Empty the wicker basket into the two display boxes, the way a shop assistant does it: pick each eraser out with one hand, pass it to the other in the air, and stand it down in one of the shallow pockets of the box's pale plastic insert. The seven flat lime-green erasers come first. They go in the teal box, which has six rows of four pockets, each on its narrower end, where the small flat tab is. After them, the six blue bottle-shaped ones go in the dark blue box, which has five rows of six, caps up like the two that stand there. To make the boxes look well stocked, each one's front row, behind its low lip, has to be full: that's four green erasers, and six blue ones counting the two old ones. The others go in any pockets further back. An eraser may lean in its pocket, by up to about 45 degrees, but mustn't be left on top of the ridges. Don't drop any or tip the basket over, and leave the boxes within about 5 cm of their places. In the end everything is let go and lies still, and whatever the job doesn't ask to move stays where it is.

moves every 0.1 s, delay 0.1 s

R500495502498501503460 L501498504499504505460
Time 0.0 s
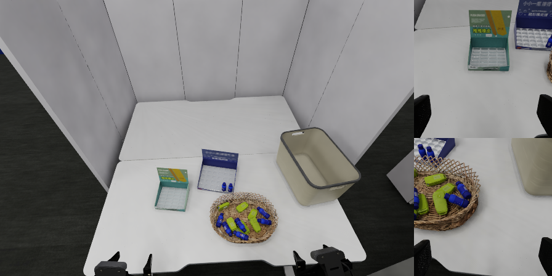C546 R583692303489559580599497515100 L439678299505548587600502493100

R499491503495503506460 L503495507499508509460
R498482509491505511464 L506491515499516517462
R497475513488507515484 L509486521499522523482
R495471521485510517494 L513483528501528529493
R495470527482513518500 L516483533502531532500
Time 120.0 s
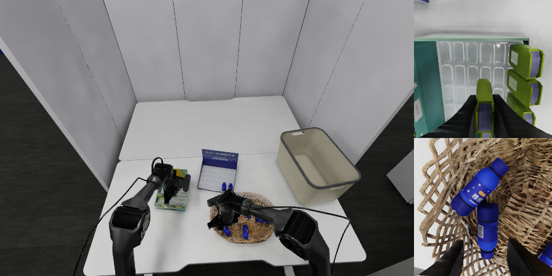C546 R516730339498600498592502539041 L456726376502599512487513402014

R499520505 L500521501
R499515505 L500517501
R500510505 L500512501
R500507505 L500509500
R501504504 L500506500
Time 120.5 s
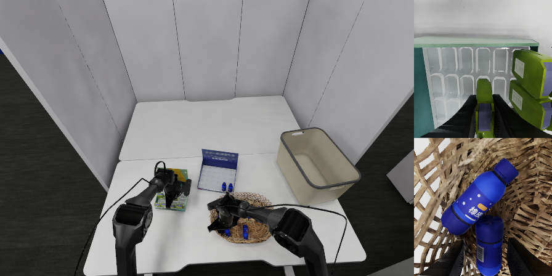C546 R516737339498600499592502539041 L456734376502599513487513402014

R501503504 L500505500
R501502504 L500503499
R501501504 L500502499
R501501504
R501501504 L499502499
R501501504 L499502499
R501501504
R501501503 L500502499
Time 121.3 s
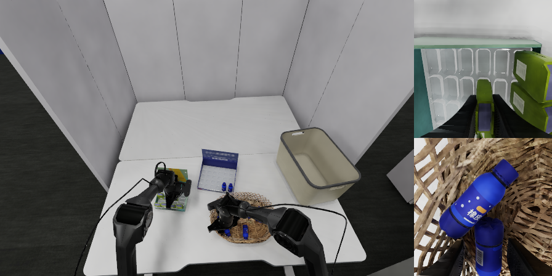C546 R516738340498600499592503539041 L457735376502599513487513402014

R500501502
hold
hold
hold
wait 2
R500500501500500500460 L500501499500500500514
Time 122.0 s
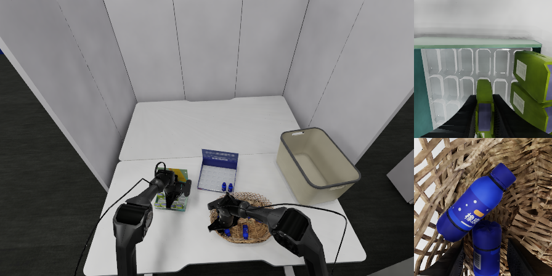C546 R516738340498600500592502539041 L457735376502599513487513402014

R500500501500500500460 L500501499500500500513
R500499501500500500474 L500501499500500500511
R499499500500500500478
R499499500500500500478 L500497502
R500499500500500500479 L500497502
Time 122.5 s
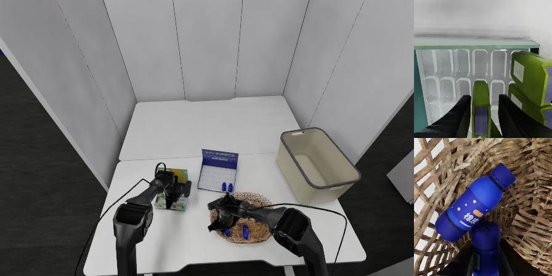C546 R516738340498600500592502539022 L456736376502599513487513402026

R501489501 L500489500
R501479501 L500480499
R503460502 L500464497
R503443504 L500449496
R500438505496509507490 L509440488502496492500
R497442505491518513490 L518438480503492485500
R492457503485527519490 L530444470504488476500
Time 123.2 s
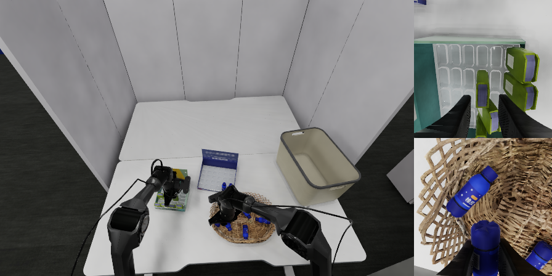C546 R517723342495600499593505536022 L458722374506599515490515402026

R488469501481531523490 L536452463503485471500
R485476500478533524490 L540457460504483468500
R484478501478533524490 L542457463505482467500
R484480500476533523490 L542456466506482468500
R484481500475532523490 L543455466506483468500
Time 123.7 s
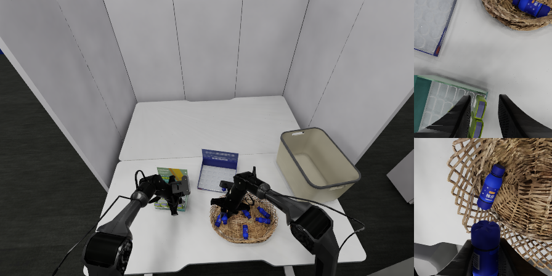C546 R514714344464592482593535490022 L472705358539589523518517403026

R484480501475532522490 L543455466505484469522
R483480503474532522490 L544454464504486469522
R483479504474532521490 L541459468502489472512
R484478505473532521490 L537464472501490474500
R484478506472531521490 L529478484501494481500
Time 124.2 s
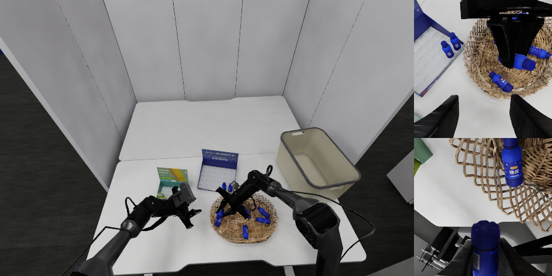C546 R509710344433570477566543438022 L488690345564567538543509410048

R484477507472531521490 L523490494501496488500
R486478507474528519490 L516497500502499494500
R488479507477525516490 L511499502502500498500
R491486506482519513490 L506499502
R492493505487514510490 L504498501
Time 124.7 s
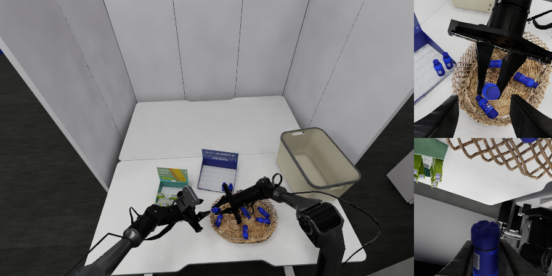C546 R504706345413547487528525407022 L495688342569559542550503413048

R495498504493508507490 L503496500
R497501503496504505490 L503496500
R498501502498502503490 L504496499
R498498501499501503490 L504496499
R498496501 L503495499
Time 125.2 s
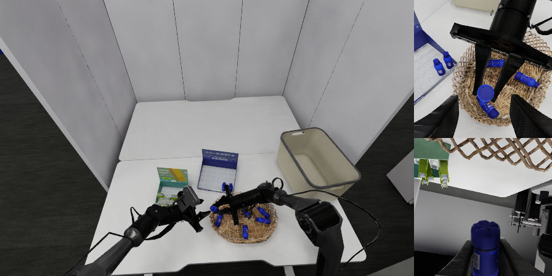C546 R503707346409541491518518403022 L496688343569559542550503413048

R498495501 L503496500
R498496500 L503496500
R498495500 L503496499
R498495500 L503495499
R498495500 L503495500
R498495500 L503495499
R498495500 L503495499
R499496500 L503495499
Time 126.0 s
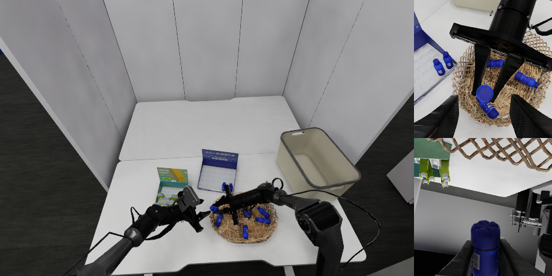C546 R502706347409541492517519403022 L496689343569559542550503413048

R499497499 L503495500
R499498499 L503495500
R500498498 L503496500
R500498498 L503496500
R500498498 L503496500
R499498499 L503495499
R499498499 L502496500
R500498499 L502495500
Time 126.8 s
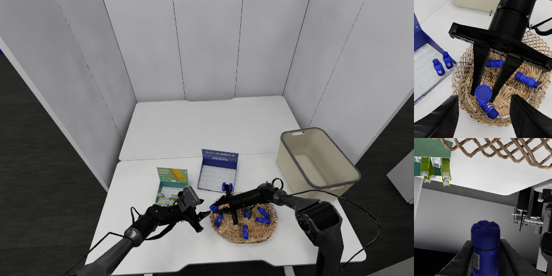C546 R502706347409540492516518403022 L496689342569559542550503413048

L502495500
L502496500
L502496500
L508503503
L514510507501500499500
L517514509
L516516509
L513513507
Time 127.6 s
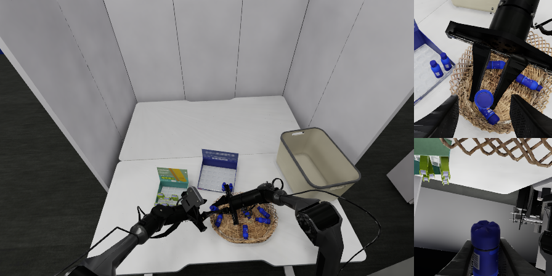C546 R502706347408539491517518403022 L499692345569558542550503413048

L511510506
L508505504
L506503502
L504499501
L503498500
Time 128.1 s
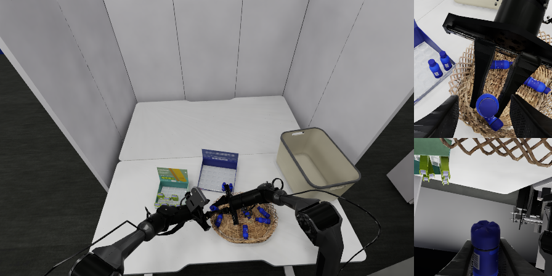C546 R502706347408539491517518403022 L502697347568559543551504414048

L503497499
L503497499
L503498499
L503498499
L503498499
L503498499
L502498499
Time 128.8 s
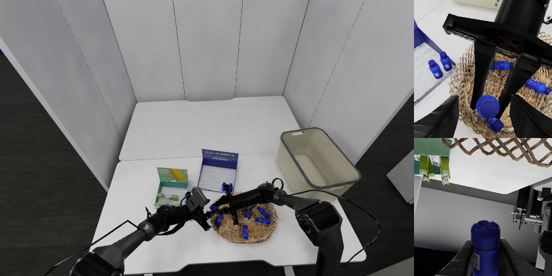C546 R502706347408539491517518403022 L502697347569558543551504414048

L502498499
L502498499
L502498499
L502498499
L502498499501501500460
L502498499501501500460
L502498499501501500466
L501498501501500499484
L500498501501500499485
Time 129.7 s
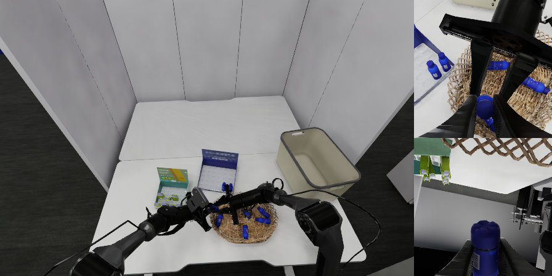C546 R502706347408539492517518403022 L502697347569558543550504414016

L500498501501500500486
L500497501500500500486
R499500500499500499517 L500497501
R499500500499500499517 L500498501
R500500500500500500514 L500498501
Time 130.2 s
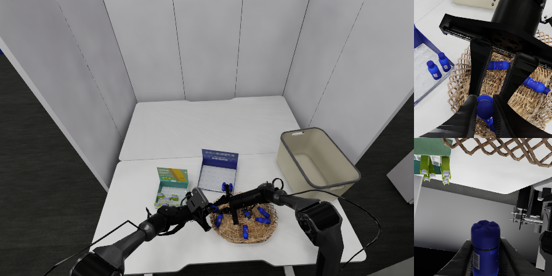C546 R502706347408539492516518403030 L502697346569558543550505414016

L501497501
L501497501
L501497501
R509496501 L498489499
R518492501 L495481497
R531493498506495494500 L495477507497501500490
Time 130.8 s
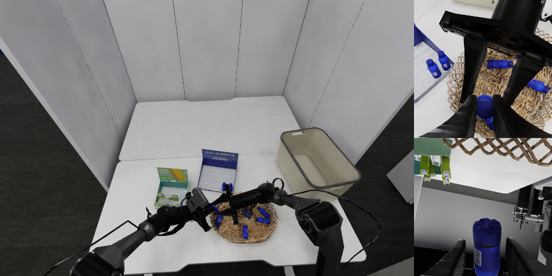C546 R503705347408538492516518403037 L502697346568559543550504414016

R539496494511489487500 L497476517494502501490
R538504489516482480500 L503488533490503503490
R534509488520477475500 L508504543486504507490
R530511488523475473500 L510516548486505509490
R528512489524475472500 L510520549487505510490
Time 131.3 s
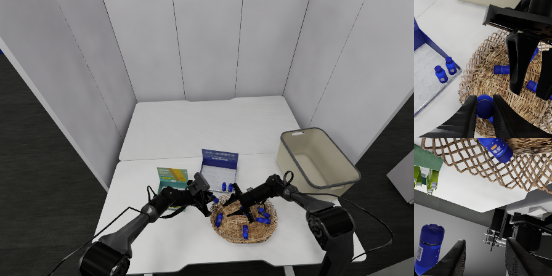C546 R517705344420558483539529413037 L504693358567566534548498412016

R526512488524474471500 L509520547490504511490
R525512490524474471500 L509518546492503511490
R525512492524473471500 L508517544494501512490
R525511495523473472500 L507516542496500512490
R525510497523473472500 L506515541498498512490
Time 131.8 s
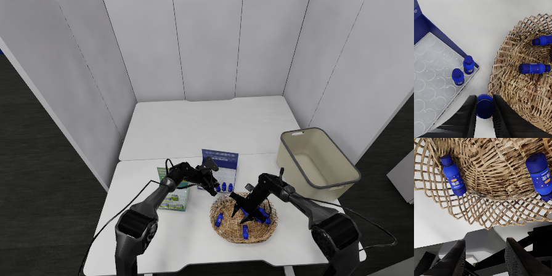C546 R528711338456588480579528446037 L508703379558579523545493411016

R525509498523473472500 L507515538499498512490
R522510499521475476500 L507519534500497510490
R519513499518477478500 L506523530501496509490
R513519501513484486500 L503525519501497506490
R507523504509491492500 L501525509501499503490
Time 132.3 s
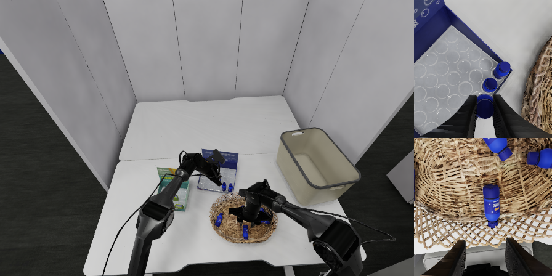C546 R537715334494600494599505485037 L511713393545586523548499412016

R502519506506496497500 L499517503
R499515506505498499500 L500510503
R498509505504499500500 L501503503
R498505504503499500500 L501499503
R498503504 L501497503
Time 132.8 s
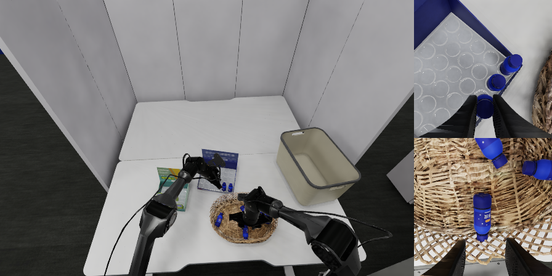C546 R539721334498600498600502490037 L511720394543588523548499412016

R498502504 L501496502
R498502505 L501496502
R498502504 L501496502
R498502504 L501496502
R498502505 L501496502
R498502505 L501496502
R498502505 L501496502
R498502505 L500497501
R498501505 L500497501
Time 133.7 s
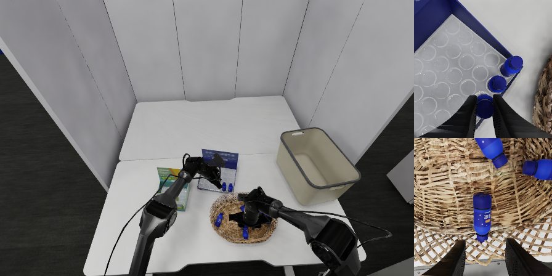C546 R539721334499600498600501490037 L511720394543587523548500412016

R498501504 L500498501
R498500502 L500497501
R498500502 L500497501
R499500502 L500497501
R499500502 L500497501
R499500502 L500497501
R499500502 L500497501
R499500502 L500497501
L500497501
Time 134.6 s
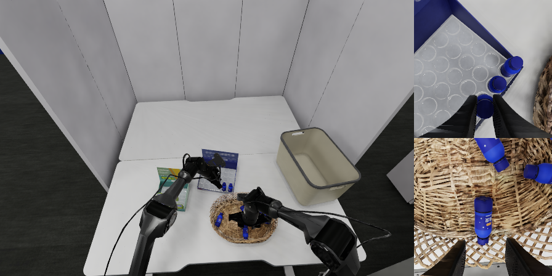C546 R539722335499600500600501491037 L511720394543587523548500412016

L500498501
L500498500
L500498500
R499509500 L500505499
R499518501 L500512498
R499528501500501500500 L500519498
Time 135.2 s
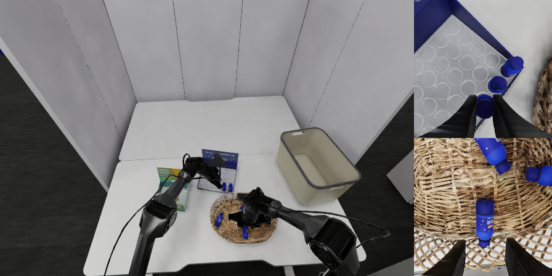C546 R538723336498600500600502491037 L511721394543587524548500412016

R501535500 L500521499
R501533499 L500516500
R501528500 L500513499
R501520500 L500511499
R501516500 L500510499
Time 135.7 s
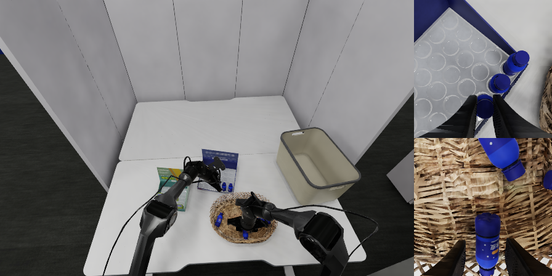C546 R538735336498600500600502490037 L511726394544587525548501412016

R502511499 L500510499
R502508499 L499510498
R502504499 L499511498
R503502499 L500512499
R503501499 L500512500
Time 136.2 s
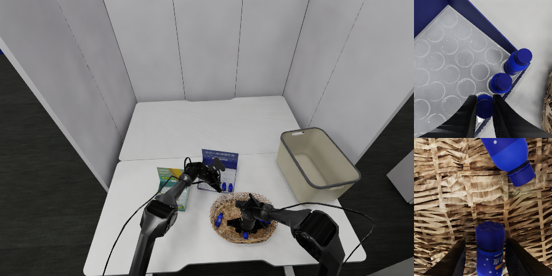C546 R537738336498600501600502490037 L511728394544586525548501412016

R503501499 L500511500
R502501498 L500509500
R502501498 L500506500
R503501499 L500504500
R503501499 L500504500
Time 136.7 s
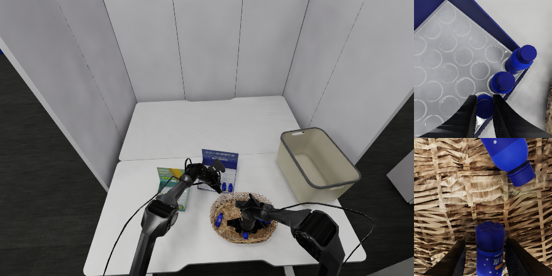C546 R538738336498600501600502490037 L511730395544587524548500412016

R503501499 L499504500
R502501498 L499504500
R502501498 L499504500
R502501499 L499504500
R502500499 L499504499
R502501499 L499504499
L499504499
L499504499
L499504499
L499503499
L499504499
L499504499
L499504499
L499504499
R500499501501500500462 L499504499500500501514
R500499500501500500462 L499503499500500501513
R500499500501500500476 L499503499500500501510
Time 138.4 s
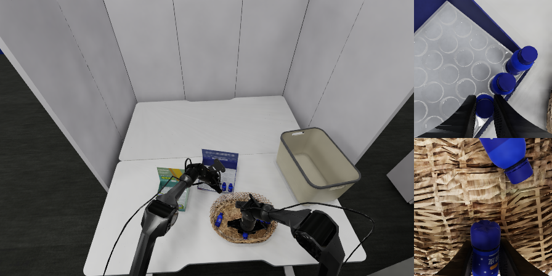C546 R538739335499600500600501490023 L512730395544587525548501412022

R500499500500500500478 L500502499
R500499500500500500478
R500499500500500500478
R500488501 L500490499
R499477502 L500479499
R499456505 L499459497499501500500
R498440508 L499441495
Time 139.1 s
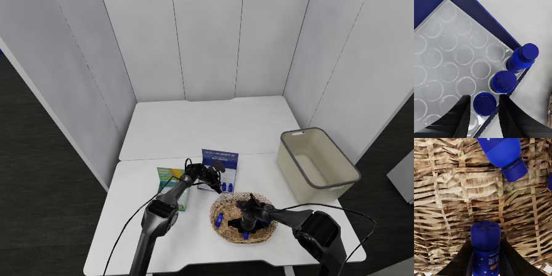C546 R538736335499600500600501490023 L511730395543587524548501412027

R488438509495510511490 L494437480498502496500
R479444509490520520490 L487444465498503493500
R470458508484527528490 L483457454497503491500
R464468507481529532490 L482467451498503490500
R461474507479529533490 L482469452501501489500
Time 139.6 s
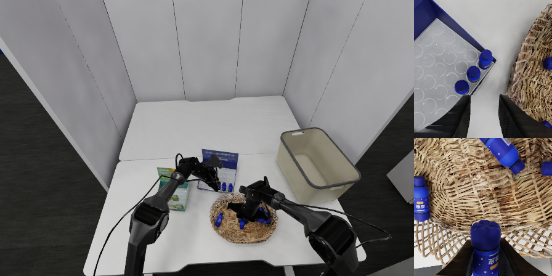C546 R532717340479598493593518468022 L509709383550585519545494411027

R460477508478529533490 L482468452503500488500
R459477509477528533490 L481465450506498488500
R459476511476528533490 L481464449508497487500
R459476510475527533490 L480464447512496487521
R459476510473527533490 L479464446514496487521
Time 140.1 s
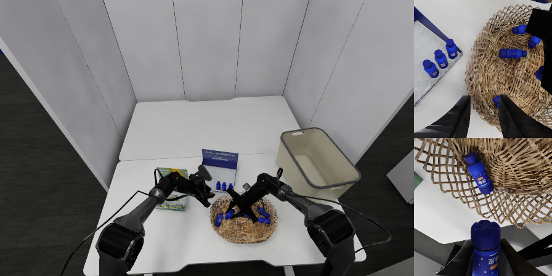C546 R518710343436575484558534426022 L501697361562575524544491411032

R463477510476524530490 L481468452515496489511
R466478510478522527490 L484471458515496490500
R474486508484516521490 L492484473512497493500
R480493507488512516490 L499495484509498495500
R488500504493506510490 L504502494505499497500
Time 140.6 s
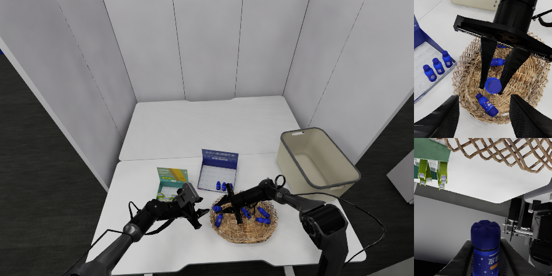C546 R505705346411545491521521404022 L495687343569560539548502412047

R493503502497503506490 L506503499502500498500
R495500500499500504490 L505501500
R496497499 L503500500
R496495499 L502501499
R496494499 L501501499
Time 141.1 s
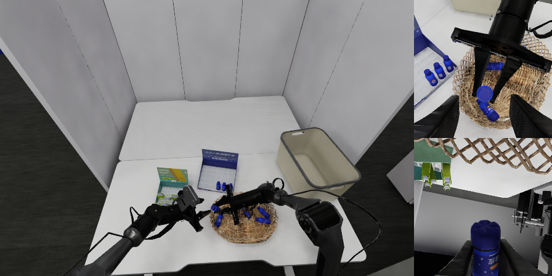C546 R503707347409541492516518403022 L496687343570557542549504413047

R496494499 L501501499
R496494499 L502501499
R497494499 L502501499
R498496499 L501501499
R498497499 L501501499
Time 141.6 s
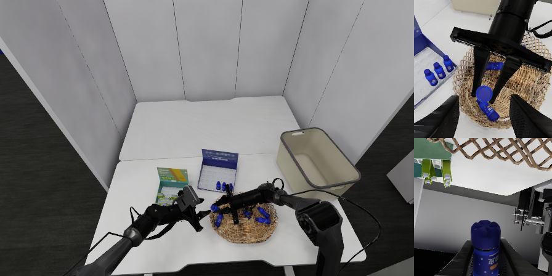C546 R503706347409540492516518403022 L496687343570557542549504413047

R499498500 L501501499
R499498500 L502501499
R499498500 L502501499
R499498500 L501501499
R499498500 L501501499
R499498500 L501501499
L501501498
L501501498
L501501499
L507508502
L513516506
L517521508
L517521508
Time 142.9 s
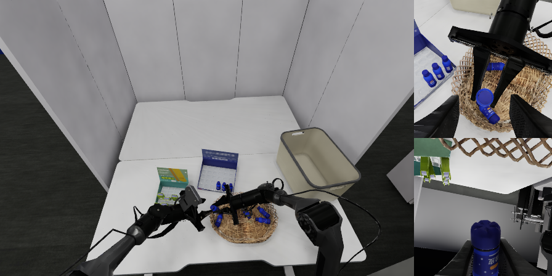C546 R502706347408539492516518403022 L498690344570558542549504413047

L514517506
L511514504
L508509502
L505507500
L503504499
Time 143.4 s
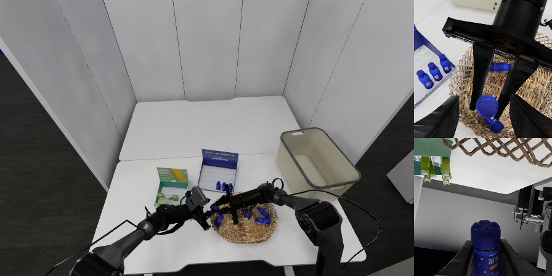C546 R502706347408539492516518403022 L502696347570558543550504413047

L503502498
L502501498
L502501498
L502501498
L502501498
L502501498
L502501498
L502501498
L502500498
L501500498
L501500498
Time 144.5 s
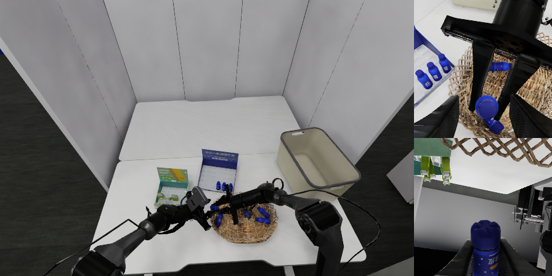C546 R502706347408539492516518403022 L503697347570558543550504413047

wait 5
L501500498500500500460
L501500499500500500460
L501500499500500500467
L500499500500500500484
L500499500500500501486
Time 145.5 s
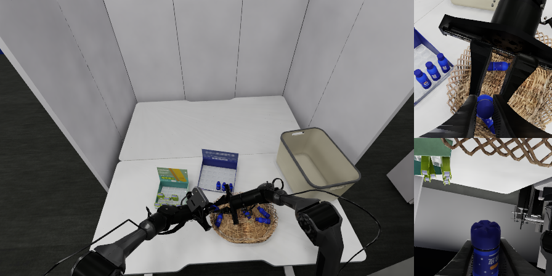C546 R502706347408539492516518403022 L503697347570558542550504413015

L500499500500500500486
L500499500500500500486
R500500500500501499517
R501500500500501499517
R501500500500501500514
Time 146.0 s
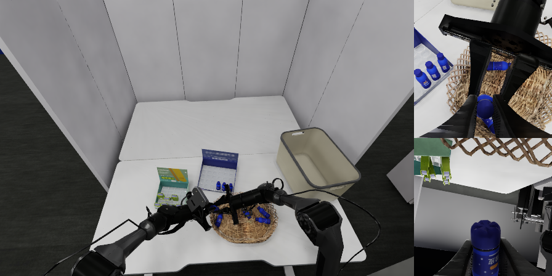C546 R502706347408539492516518403030 L503697347570558542550504413015

hold
hold
hold
R511497501 L497491498
R522493501 L494483497
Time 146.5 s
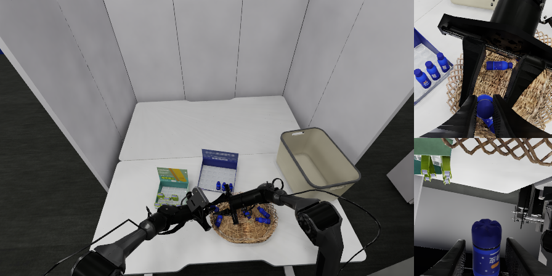C546 R502705347408538492516518403037 L503697347569559542549504413015

R533494503509493495500 L493479507497501501490
R540497504517487490500 L494478518495501502490
R537503505526479485500 L496490536491502505490
R532507506532475482500 L499506548488502507490
R528510506534472480500 L501518553487502509490
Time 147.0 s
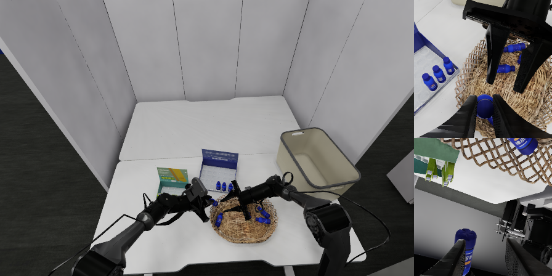C546 R514704349413548488531534411037 L502692353568563537547500412015

R527512507534470479500 L501521553488502510490
R527512508533469479500 L501520551491502510490
R527512508532468478500 L501519550493502511490
R526512507530467477500 L501518548495501511490
R526512508529466476500 L500517546496500511490
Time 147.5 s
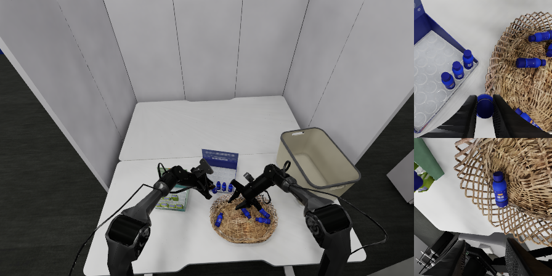C546 R525708353436575485572552454037 L504701375560576525544494410015

R526511509527465475500 L500517544498498511490
R527510511525465474500 L500516543499497511490
R528510512523464473500 L499521539500497510490
R528510513521463473500 L500526534501497508490
R526512512518466474500 L501527520501498505490
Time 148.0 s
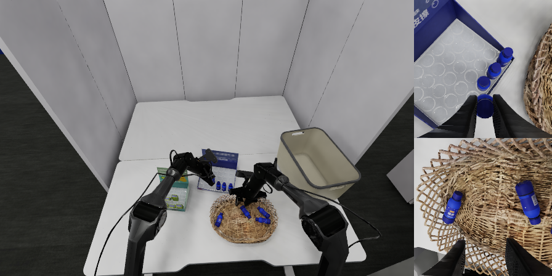C546 R534712356470595491595530511037 L504710393547585523546499411015

R523515512515470476500 L501526510501499503490
R516521510510479483500 L501518505
R511526508506487489500 L502511505
R506525506504494494500 L501505504
R503520505502497497500 L501502504
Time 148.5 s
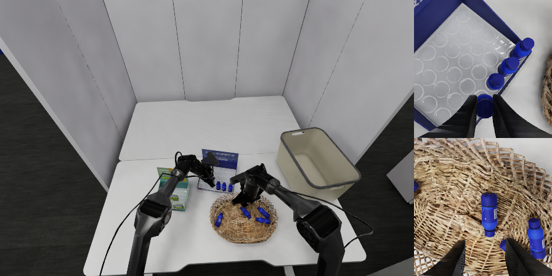C546 R540717358495600500590505544037 L503719395543587523548499412015

R502512505502498498500 L501500503
R502508504 L502499503
R502505504 L502499503
R502505503 L502498504
R502504504 L502498504
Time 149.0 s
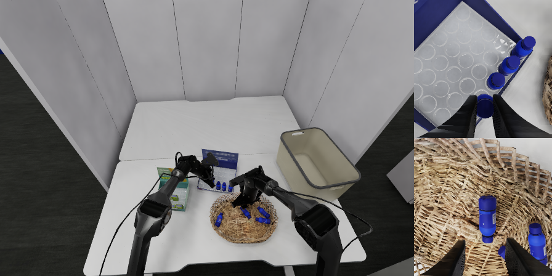C546 R541720359496600500589504545037 L503720395543588523548499412015

R502504504 L502498504
R502504504 L502498504
R502504504 L501498504
R502504504 L501498503
R502504503 L501498503
R501503502 L501498503
L501498502
L501498502
